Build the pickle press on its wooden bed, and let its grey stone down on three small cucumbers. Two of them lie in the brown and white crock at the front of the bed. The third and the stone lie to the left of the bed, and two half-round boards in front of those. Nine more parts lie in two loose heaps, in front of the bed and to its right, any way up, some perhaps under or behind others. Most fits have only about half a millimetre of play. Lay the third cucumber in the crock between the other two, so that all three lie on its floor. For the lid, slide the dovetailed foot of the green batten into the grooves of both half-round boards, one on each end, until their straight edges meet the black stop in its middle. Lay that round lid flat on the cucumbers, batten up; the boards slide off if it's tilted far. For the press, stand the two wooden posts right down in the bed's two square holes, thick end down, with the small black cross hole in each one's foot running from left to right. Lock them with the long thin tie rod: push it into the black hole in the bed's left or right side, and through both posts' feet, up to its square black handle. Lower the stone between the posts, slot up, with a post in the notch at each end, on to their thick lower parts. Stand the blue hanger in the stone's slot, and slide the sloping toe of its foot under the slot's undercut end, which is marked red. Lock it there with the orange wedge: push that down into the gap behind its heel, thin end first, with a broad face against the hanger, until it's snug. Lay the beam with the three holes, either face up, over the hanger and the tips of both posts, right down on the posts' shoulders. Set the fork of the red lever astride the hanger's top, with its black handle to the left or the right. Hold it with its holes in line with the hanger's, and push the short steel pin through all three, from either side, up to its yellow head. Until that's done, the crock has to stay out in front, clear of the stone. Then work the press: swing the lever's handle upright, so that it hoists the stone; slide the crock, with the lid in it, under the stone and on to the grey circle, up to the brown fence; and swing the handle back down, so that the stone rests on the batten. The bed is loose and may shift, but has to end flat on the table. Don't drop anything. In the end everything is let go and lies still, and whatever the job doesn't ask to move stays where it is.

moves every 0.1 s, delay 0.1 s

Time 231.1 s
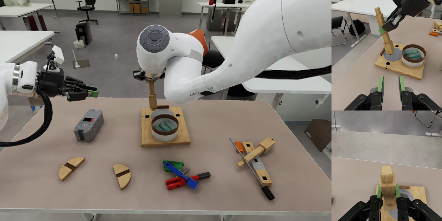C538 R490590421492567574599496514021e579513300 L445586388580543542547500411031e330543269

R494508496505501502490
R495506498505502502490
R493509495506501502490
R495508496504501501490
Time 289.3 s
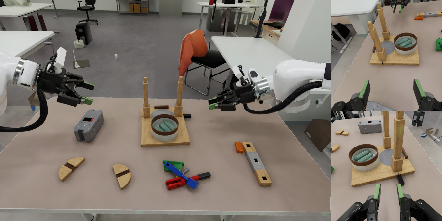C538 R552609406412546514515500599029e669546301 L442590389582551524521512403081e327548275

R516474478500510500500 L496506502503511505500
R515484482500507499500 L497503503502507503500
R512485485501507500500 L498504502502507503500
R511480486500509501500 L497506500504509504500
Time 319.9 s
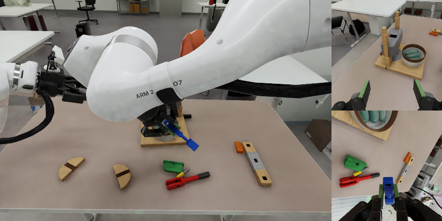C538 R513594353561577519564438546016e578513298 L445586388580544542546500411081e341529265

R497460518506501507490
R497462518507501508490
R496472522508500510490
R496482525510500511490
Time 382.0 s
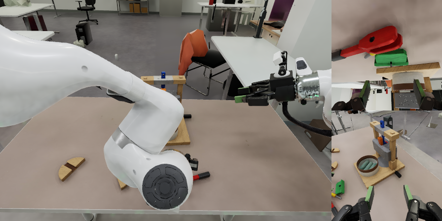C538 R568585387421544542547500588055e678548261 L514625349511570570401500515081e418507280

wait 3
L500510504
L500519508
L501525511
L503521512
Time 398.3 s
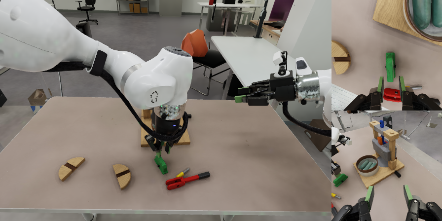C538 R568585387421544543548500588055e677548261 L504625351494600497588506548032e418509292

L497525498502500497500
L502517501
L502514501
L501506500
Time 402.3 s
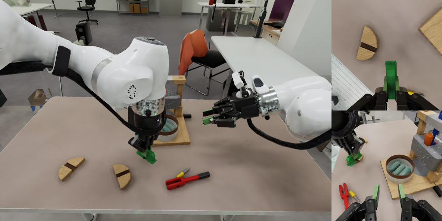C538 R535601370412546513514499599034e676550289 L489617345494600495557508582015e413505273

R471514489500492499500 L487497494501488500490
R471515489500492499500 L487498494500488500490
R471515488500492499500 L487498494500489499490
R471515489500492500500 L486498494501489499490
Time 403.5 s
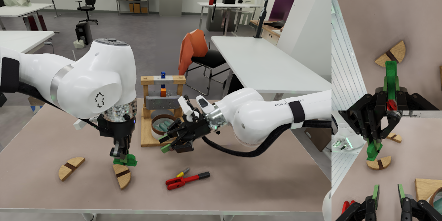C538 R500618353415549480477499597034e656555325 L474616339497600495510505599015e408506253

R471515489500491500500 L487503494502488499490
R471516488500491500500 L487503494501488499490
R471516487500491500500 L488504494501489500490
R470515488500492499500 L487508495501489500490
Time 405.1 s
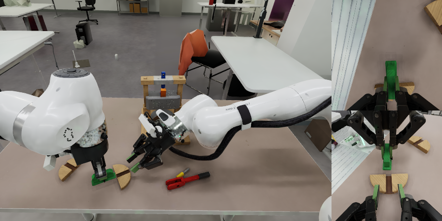C538 R476630343424550459453500588034e633564343 L457629333500600498457501590015e407510239

L495506498501496499490
L495505498501495499490
L497503498500496500490
L499501498
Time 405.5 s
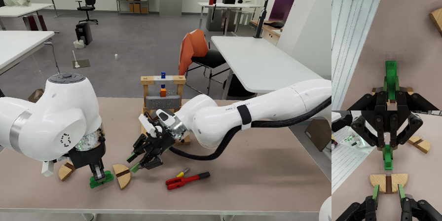C538 R476630343424550459453500588034e632564343 L455631332500600499452501588015e407510238

hold
hold
hold
R500503500 L500500500500501500490
R500505500 L500500501
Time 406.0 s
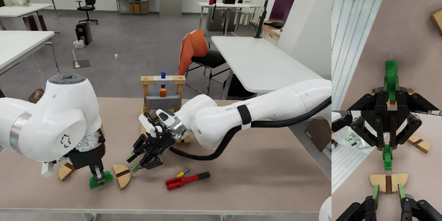C538 R476630343424550459453500588034e632564343 L455631332500600499452501588015e407510238

R499507500 L500502501
R499506500 L501505502
R499503499 L502505501
R499503499 L502506502
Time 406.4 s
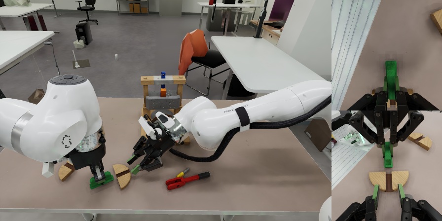C538 R476633343424551459453500588034e632565344 L455632332500600498452501588015e408510239

R498505500 L502506501
R498505500 L501505501
R498505500 L503503502
R499505499 L505500503
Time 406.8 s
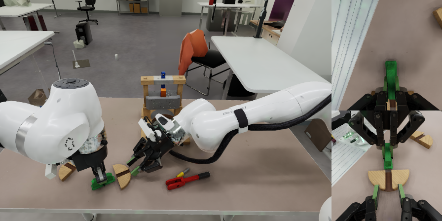C538 R476635342424551459453500588034e631566344 L456634333500600499452501588015e409509242

R499504499 L506500503
R498501500 L505501504
L505501504
L505501503
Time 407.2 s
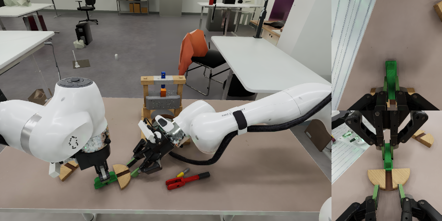C538 R475636342424551459453500588034e631567344 L458634334500600498452501588015e409509243

L505500503
L505500504
L505501504
L505501504
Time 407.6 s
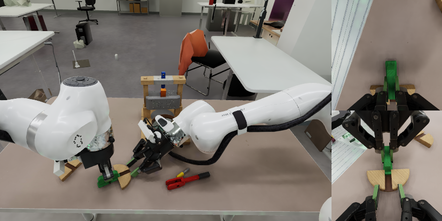C538 R475636342424550459453500588034e631567345 L460634335500600498452501588015e410508245

L505501504e506500503
L504500503e505500501
L505500503
L506500503
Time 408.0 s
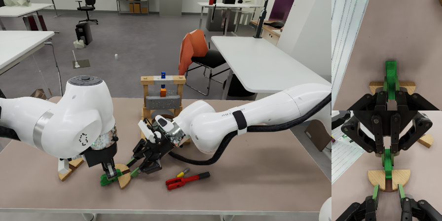C538 R475636342424550459453500588034e631567345 L462634336500600499452501588015e412508247

L505501503
Re502505500 L504501503
Re502505500 L505501503
L505500503
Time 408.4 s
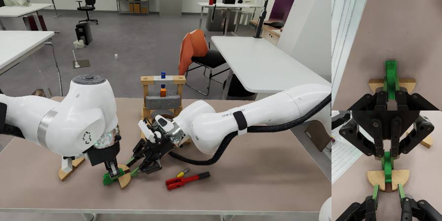C538 R475636342424550459453500588034e631568345 L464634337500600498452501588015e413507249

L505500504
L505500504
L505501504
L504501503
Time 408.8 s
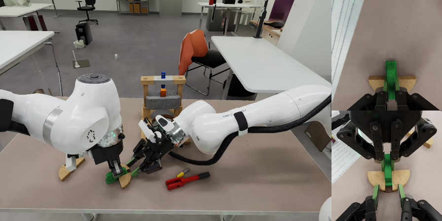C538 R475636343424550459453500588034e631568345 L466634338499600498452501588015e413507251

L503500502
R500500500 L500500500
hold
hold
hold
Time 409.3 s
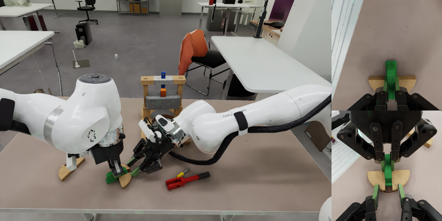C538 R475636343424550459453500588034e631568345 L466634338500600498452501588015e414507252

hold
hold
hold
hold
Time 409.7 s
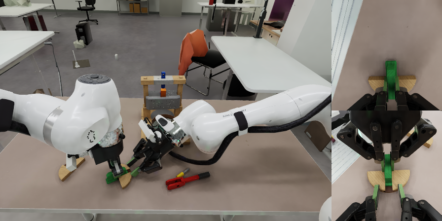C538 R475636343424550459453500588034e631568345 L466634338500600499452501588015e413507251

L500500500499500501519
L500500500499500501519
L500500500499500500519
L500500501500500500511
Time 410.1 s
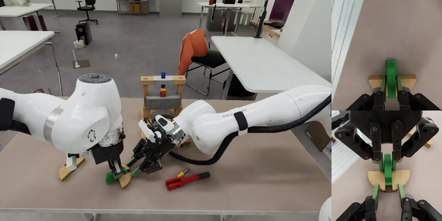C538 R475636342424550459453500588034e631568345 L466634338499600498452501588026e413507252

L500501500
hold
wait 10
R505497502
R509494505
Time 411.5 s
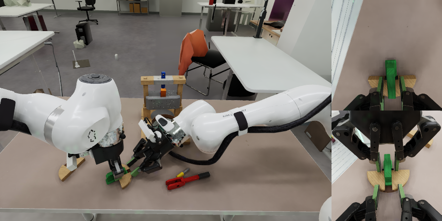C538 R475636343424550459453500588034e632568344 L466634338499600498452501588034e413507252

R508483504 L500494500
R504477501 L500490500
R500477498 L499487499
R501483499 L499490498
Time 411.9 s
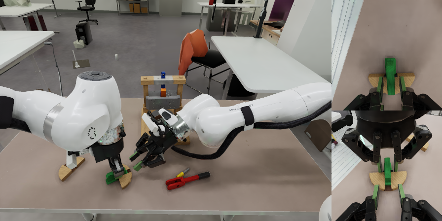C538 R478628344423550459453499588034e635566343 L466631338499600498452501588034e413507250

R502492500 L499495499
R502498500 L500493499
L500490499
L500489498
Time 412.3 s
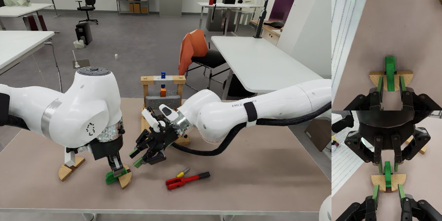C538 R478626344424550459453500588034e636564342 L466629339499600498452501588034e413508248

L500491498
L500492499
L500491499
L500491498
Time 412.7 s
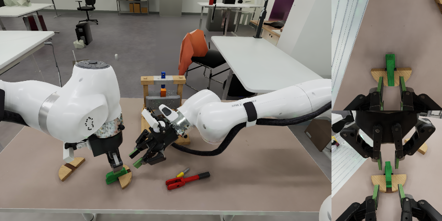C538 R478626344424550459453500588034e636564342 L466625339499600498452501588034e412508246

L500495498
L500498498
hold
hold
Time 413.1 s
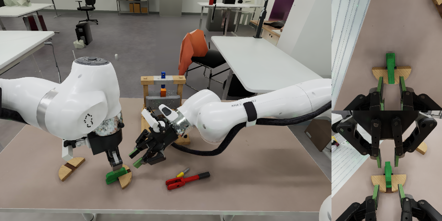C538 R478626344424550459453500588034e636563341 L466624338499600498452501588034e411509245

hold
R500485499 L488501502500506497500
R500470499 L477502505500512494500
R502472500 L478503505500509494500
R503475500 L482503503500509495500
R501472500 L480502505501513494500
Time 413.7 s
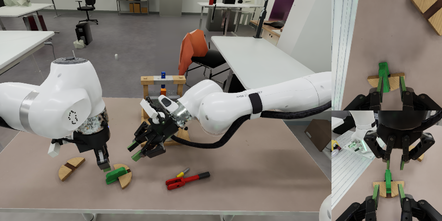C538 R478615344424550460453499588034e637559340 L458626340506600497467504594034e408508244

R501474499 L480502505501509495500
R503475501 L480504504501509495500
R502471500 L481502504501513494500
R501474500 L479502505500509494500
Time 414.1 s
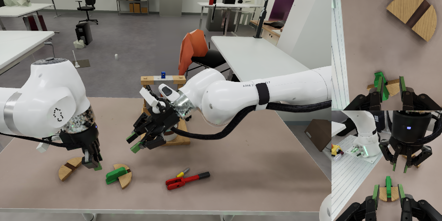C538 R478605344423550460453499588034e638556338 L450627342512599497481505598034e406508244

R503490501 L478503505500510494500
R502502501 L477503506501514494500
L468505508500515492500
L468505508500516492500
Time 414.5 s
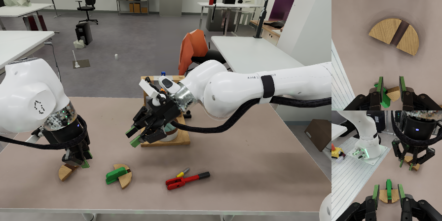C538 R478600344424550459453500588034e639554337 L438628345522597494503506600034e402507247

L470504508500516492500
L470503508500516493500
L472503507500514494500
L477502507500512494500
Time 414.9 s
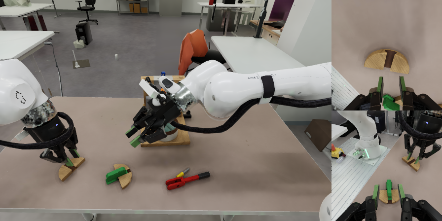C538 R478600344424550459453500588034e639554337 L425630348530595488526504596034e399505254

L482502505500510495500
L490501503500505497500
L492500503500504498500
L491500502500505498500
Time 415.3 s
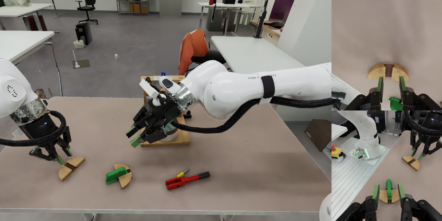C538 R478600344424550459453500588034e639554337 L420631350533593485535502594034e398504259

L489501503500505498500
L491501503500504498500
L494501502500504498500
L493501502500504498500
